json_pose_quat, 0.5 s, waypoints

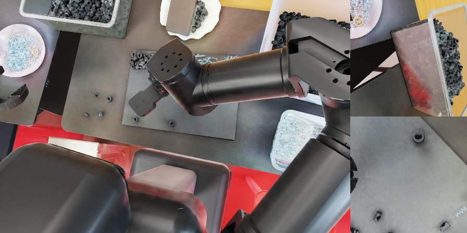R 318 -35 49, 0 0 -100, 64 77 1, 8. L 267 438 127, 76 -32 -57, -39 -92 -1, 94. Camera 181 -170 850, 7 18 -98, 19 -97 -16
{"right": {"position": [0.318, -0.035, 0.049], "rotation": [0.000, 0.339, 0.941, 0.003], "gripper": 0.008}, "left": {"position": [0.267, 0.438, 0.127], "rotation": [0.090, 0.868, -0.179, 0.455], "gripper": 0.094}}

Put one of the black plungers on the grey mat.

{"right": {"position": [0.298, -0.088, 0.050], "rotation": [0.000, 0.155, 0.988, 0.002], "gripper": 0.001}}
